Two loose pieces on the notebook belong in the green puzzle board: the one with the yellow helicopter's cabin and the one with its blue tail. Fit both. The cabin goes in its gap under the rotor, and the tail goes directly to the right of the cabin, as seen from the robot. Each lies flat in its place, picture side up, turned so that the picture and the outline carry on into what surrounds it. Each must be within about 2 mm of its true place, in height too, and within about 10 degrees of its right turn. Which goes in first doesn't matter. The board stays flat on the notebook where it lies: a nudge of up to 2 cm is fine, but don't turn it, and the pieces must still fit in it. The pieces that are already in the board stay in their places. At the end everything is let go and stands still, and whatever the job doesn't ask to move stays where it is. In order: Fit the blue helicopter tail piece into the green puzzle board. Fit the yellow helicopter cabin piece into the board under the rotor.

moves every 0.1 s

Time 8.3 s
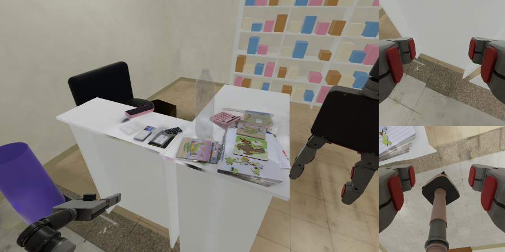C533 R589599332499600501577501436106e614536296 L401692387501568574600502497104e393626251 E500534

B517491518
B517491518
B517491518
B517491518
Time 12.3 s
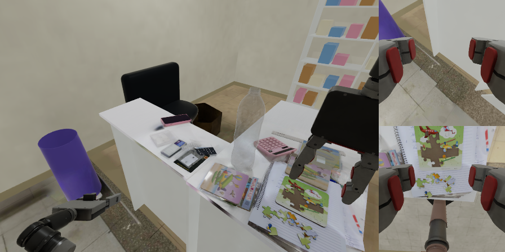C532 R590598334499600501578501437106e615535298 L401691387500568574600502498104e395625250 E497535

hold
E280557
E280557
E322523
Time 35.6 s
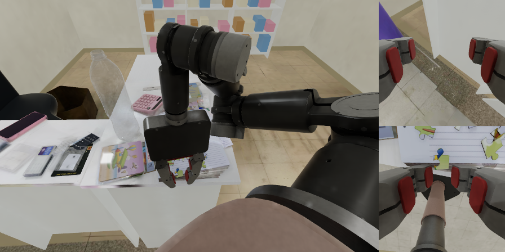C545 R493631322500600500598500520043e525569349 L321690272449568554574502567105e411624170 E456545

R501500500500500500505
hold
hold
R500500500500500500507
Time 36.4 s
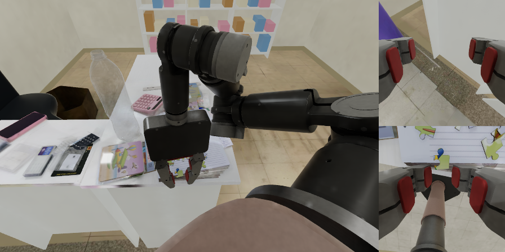C545 R493630322500600500598500520043e525569349 L321690272449568554574502567105e411624170 E456545

hold
hold
hold
hold
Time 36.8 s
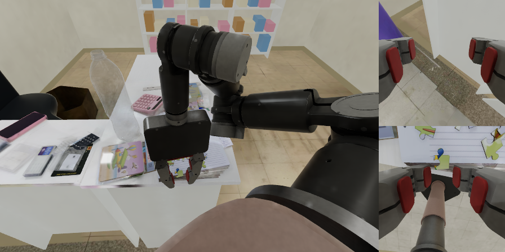C545 R493630322500600500598500520046e525569349 L321690272449568554574502567105e411624170 E456545

hold
hold
R500500500500500500505
hold
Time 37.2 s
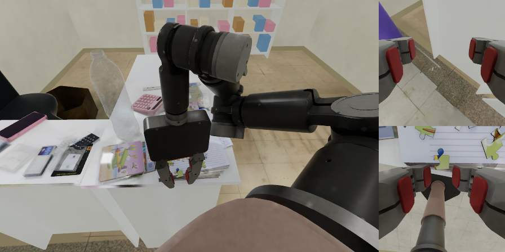C545 R493630322500600500598500520043e525569349 L321690272449568554574502567105e411624170 E456545

hold
R500500500500500500507
hold
hold
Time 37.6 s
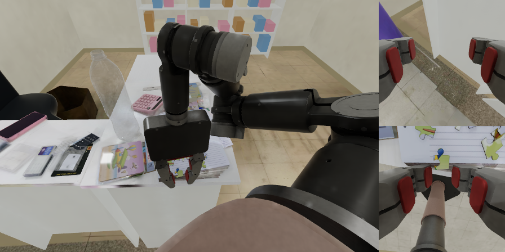C545 R493630322500600500598500520045e525569350 L321690272449568554574502567105e411624170 E456545

R499500500500500500505
hold
hold
hold
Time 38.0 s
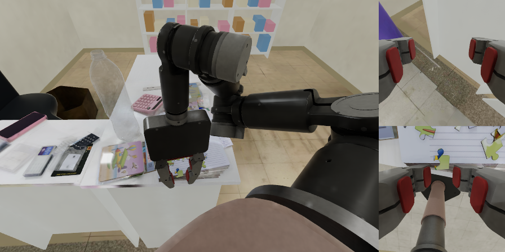C545 R493630322500600500598500520046e525569350 L321690272449568554574502567105e411624170 E456545

hold
R500500500500500500505
hold
hold
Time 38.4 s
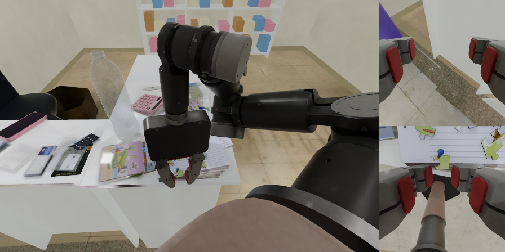C545 R493630322500600500598500520044e525569350 L321690272449568554574502567105e411624170 E456545

R500500500500500500506
hold
hold
R500500500500500500507
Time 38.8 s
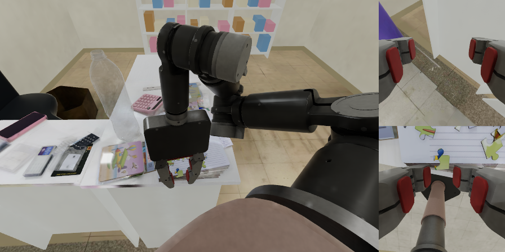C545 R493630322500600500598500520045e525569350 L321690272449568554574502567105e411624170 E456545

hold
hold
R500499500500500500505
hold
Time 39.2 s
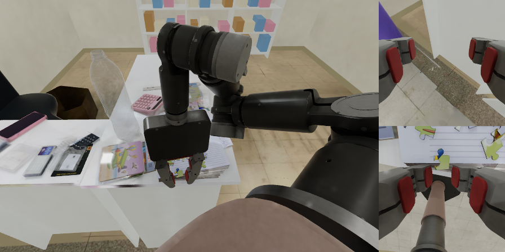C545 R493630322500600500598500520042e525569350 L321690272449568554574502567105e411624170 E456545

hold
hold
hold
hold
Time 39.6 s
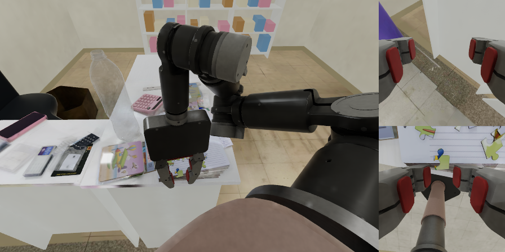C545 R493630322500600500598500520046e525569350 L321690272449568554574502567105e411624170 E456545

hold
hold
R500500500500500500506
hold
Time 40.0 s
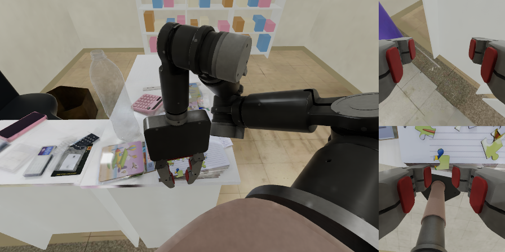C545 R493630322500600500598500520043e525569350 L321690272449568554574502567105e411624170 E456545

hold
R500500500500500500506
hold
hold
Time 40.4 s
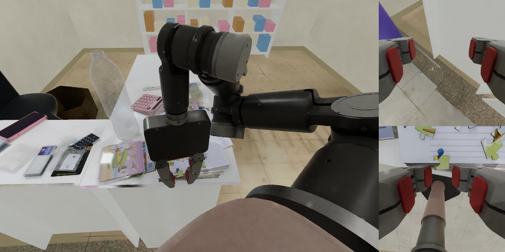C545 R493630322500600500598500520045e525569350 L321690272449568554574502567105e411624170 E456545

R500500500500500500505
R500500500500500500489
R500500500500500500489
R500500500500500500495
